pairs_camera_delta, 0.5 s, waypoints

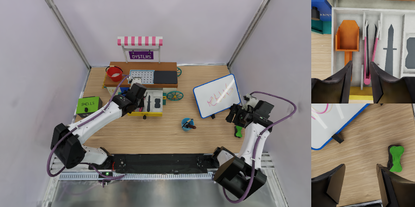R 434 91 792, 9 -13 99, 95 31 -5, 58. L -103 -13 828, 2 -27 96, 100 -1 -2, 30. Camera 863, -2 -51 -86

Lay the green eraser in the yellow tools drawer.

R: position x=+65 y=+48 z=+21 rotation rx=-19.6 ry=+2.6 rz=+0.9 grip=-1 | L: position x=-105 y=+20 z=-53 rotation rx=+5.0 ry=-0.9 rz=-1.4
